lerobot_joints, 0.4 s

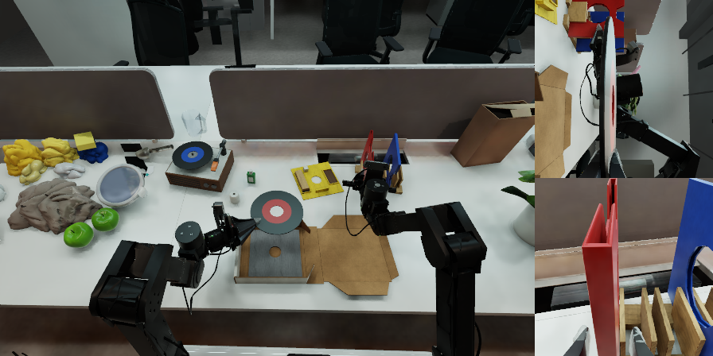R joints 11 130 69 49 24 4, 589 -245 101, 97 -20 -17, -20 -98 -1, 26. L joints -5 98 26 72 55 -89, 347 128 160, 50 -87 0, 1 0 100, 3. Camera -66 76 819, 66 3 -75, 2 -100 -2
{"right_j1.pos": 11.4, "right_j2.pos": 129.7, "right_j3.pos": 69.4, "right_j4.pos": 49.3, "right_j5.pos": 24.0, "right_j6.pos": 3.6, "right_grip.pos": 30, "left_j1.pos": -5.1, "left_j2.pos": 97.5, "left_j3.pos": 26.4, "left_j4.pos": 72.5, "left_j5.pos": 55.3, "left_j6.pos": -88.9, "left_grip.pos": 3}

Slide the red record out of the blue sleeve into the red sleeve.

{"right_j1.pos": 11.4, "right_j2.pos": 129.7, "right_j3.pos": 69.6, "right_j4.pos": 49.0, "right_j5.pos": 24.0, "right_j6.pos": 3.6, "right_grip.pos": 0, "left_j1.pos": -5.1, "left_j2.pos": 97.5, "left_j3.pos": 26.4, "left_j4.pos": 72.5, "left_j5.pos": 55.3, "left_j6.pos": -88.9, "left_grip.pos": 0}
